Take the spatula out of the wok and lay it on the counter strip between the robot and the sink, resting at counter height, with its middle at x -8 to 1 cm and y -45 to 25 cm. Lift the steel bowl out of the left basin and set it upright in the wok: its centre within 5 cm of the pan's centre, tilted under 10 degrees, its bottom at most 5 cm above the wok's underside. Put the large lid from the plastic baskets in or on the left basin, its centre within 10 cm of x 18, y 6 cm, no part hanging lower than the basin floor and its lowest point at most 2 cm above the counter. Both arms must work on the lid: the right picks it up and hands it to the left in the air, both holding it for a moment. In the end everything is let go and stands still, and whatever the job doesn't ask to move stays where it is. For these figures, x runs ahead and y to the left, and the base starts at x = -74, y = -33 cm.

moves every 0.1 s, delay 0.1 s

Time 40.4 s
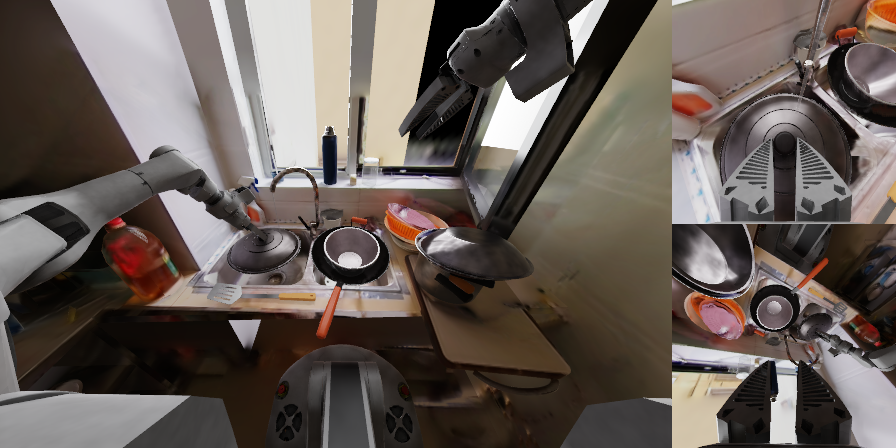C534 R534519362459575552413484454048e609472256 L416623407529588538578501438039e384533295 E500533

L504537498501500500490
L504545498
L504548498
L504549497
L504550497
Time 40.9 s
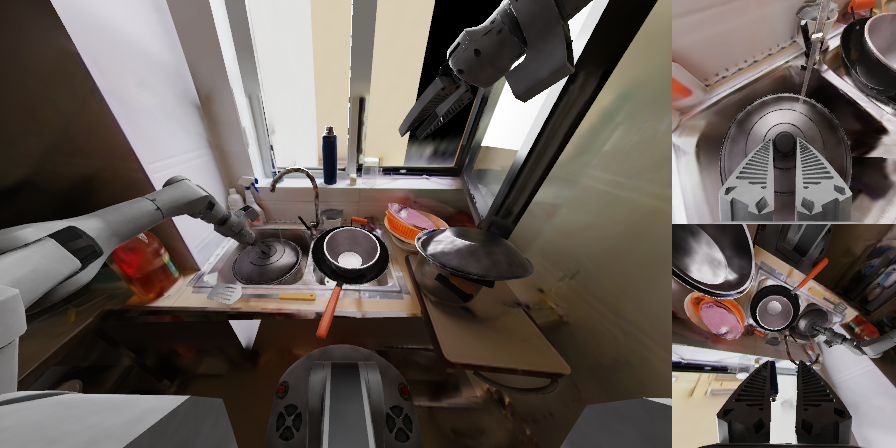C534 R534519362459575552413484454048e609472256 L416643407527588540578504438039e386541295 E500533

L504545498
L503540498
L502531499e509519503
L502525499e508517502
L505519498
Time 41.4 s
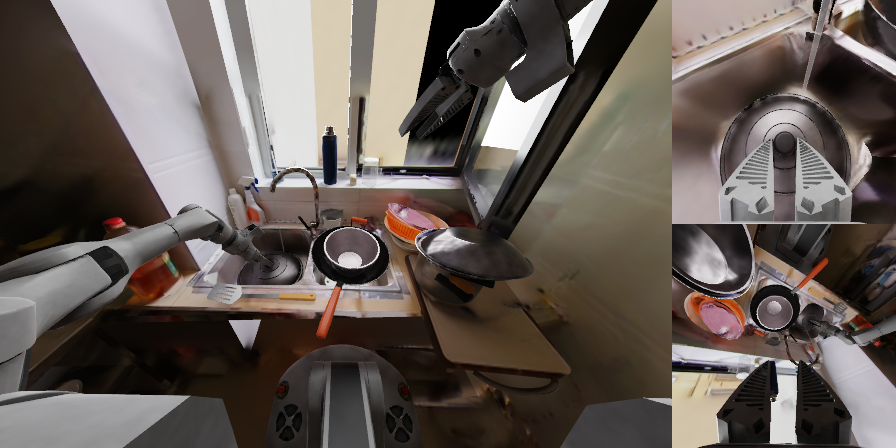C534 R534519362459575552413484454048e609472256 L416662407527588539578503438039e390550297 E500533

L504513498
L502507500
L501505500
L501503500
L502501499
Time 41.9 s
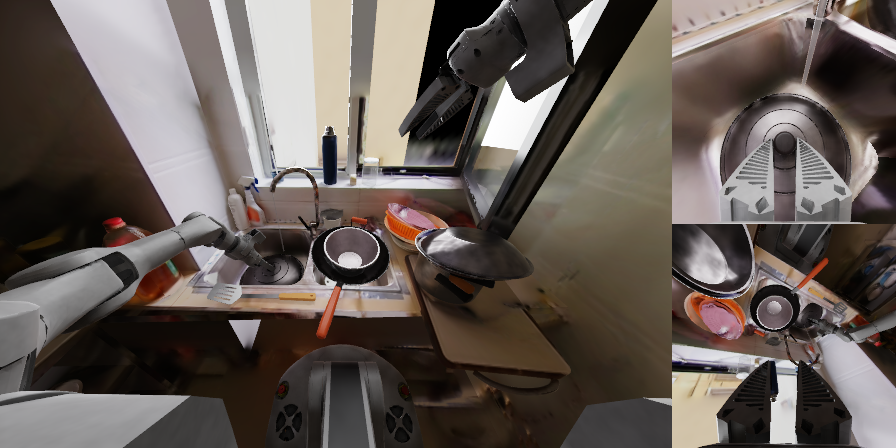C534 R534519362459575552413484454048e609472256 L417667407528588539578503438039e392553298 E500533

hold
hold
hold
hold
L500500500500500500521
L500500500500500500521
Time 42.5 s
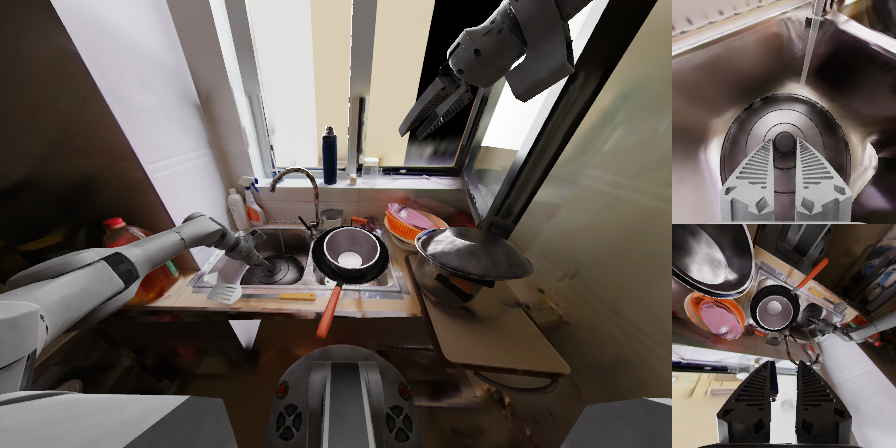C534 R534519362459575552413484454048e609472256 L417667407528588539578503438041e392553298 E500533

L500500500500500500517
hold
hold
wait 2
L498495497
L496490495
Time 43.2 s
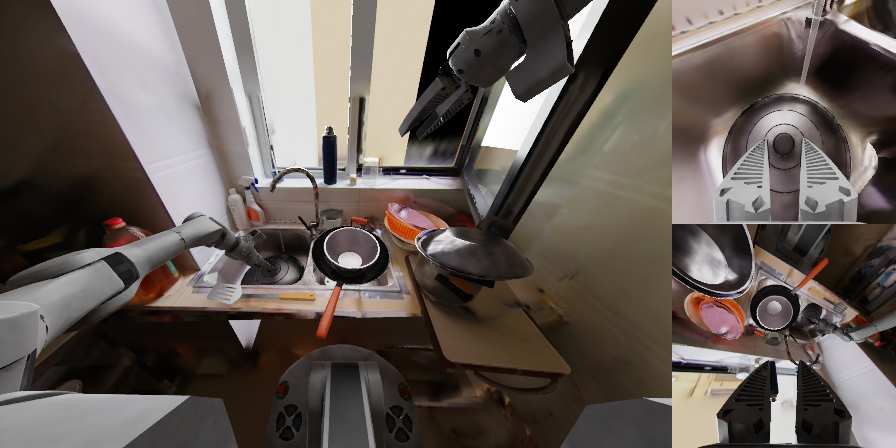C534 R534519362459575552413484454048e609472256 L417667407528588539578503438058e392553298 E500533

L493477491
L491467487
L488457486
L488452486
L489449488
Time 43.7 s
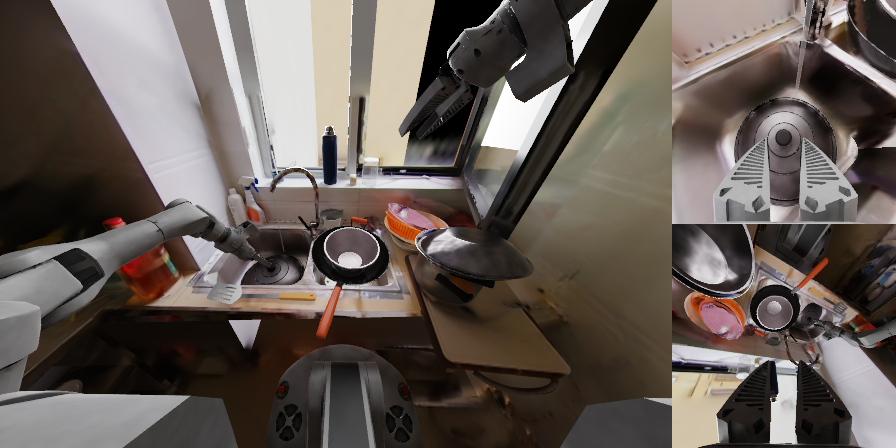C534 R534519362459575552413484454048e609472256 L414652402528588539578503437058e384547291 E500533

L490448489
L493461492
L495473495e495494492
L499487497e498500496
L499501496
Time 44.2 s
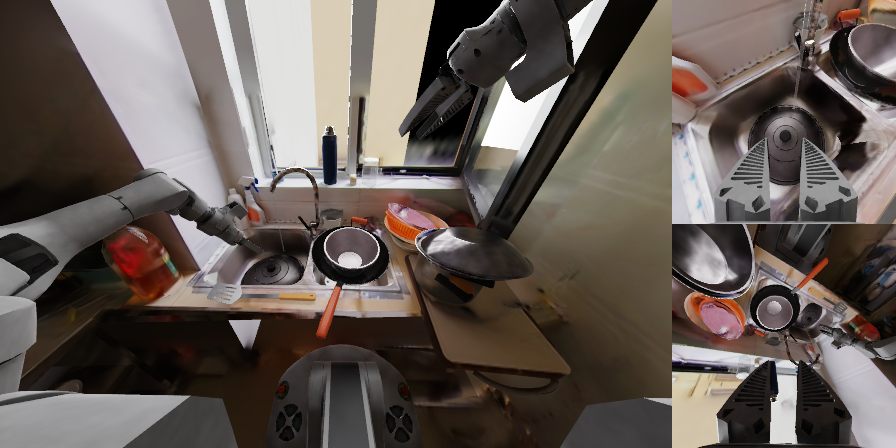C534 R534519362459575552413484454048e609472256 L411632399528587540578503438058e379539285 E500533

L500503497
L500502498
L500502498
L500502498
L500502499
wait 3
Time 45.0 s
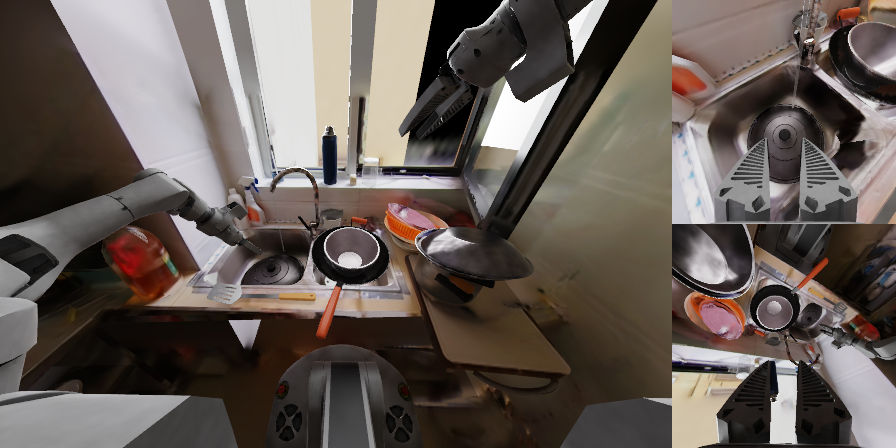C534 R534519362459575552413484454048e609472256 L411632398528587539578503438058e379539285 E500533

hold
hold
hold
hold
hold
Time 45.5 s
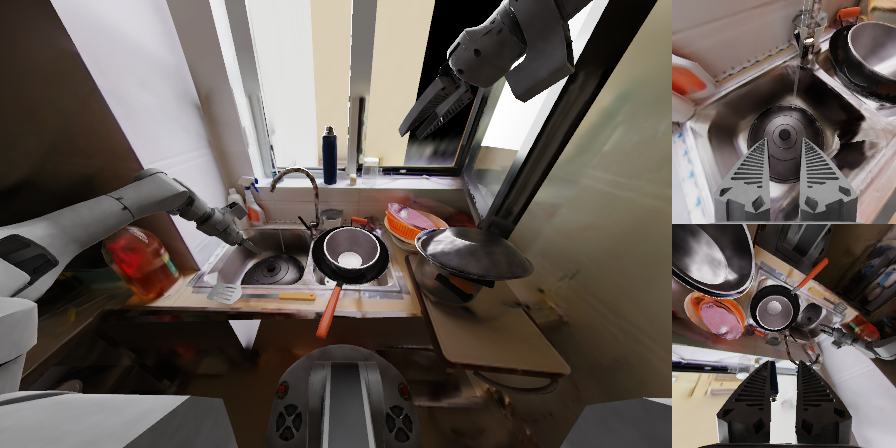C534 R534519362459575552413484454048e609472256 L411632398528588539578503438058e379539285 E500533

hold
hold
hold
hold
hold
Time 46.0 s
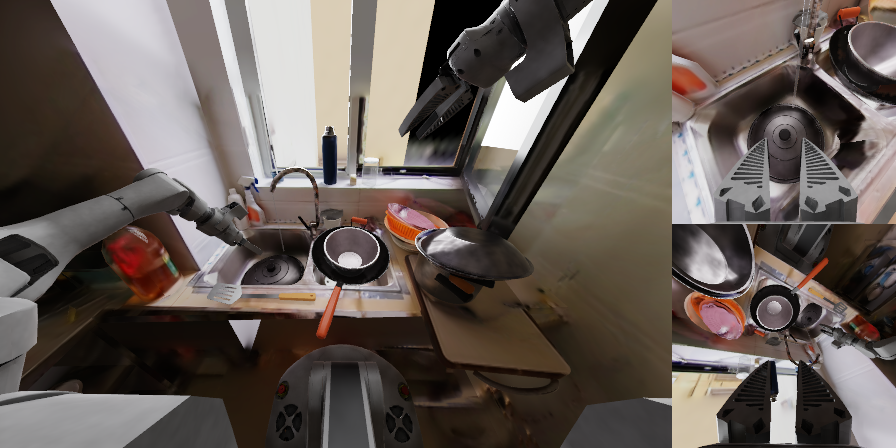C534 R534519362459575552413484454048e609472256 L411632398528588539578503438058e379539285 E500533

done
